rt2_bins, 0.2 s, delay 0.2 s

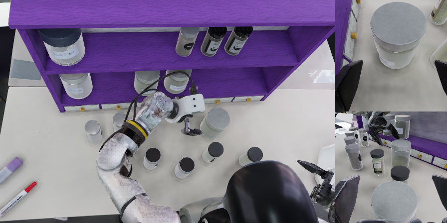R 109 -247 148, 69 71 -17, 72 -70 0, 81. L 306 -34 92, -4 -81 -58, -100 5 0, 81. Camera 13 201 859, 38 -17 -91, -12 -98 13

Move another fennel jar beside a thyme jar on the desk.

0 126 132 122 129 127 101 0 127 121 125 128 128 128 0
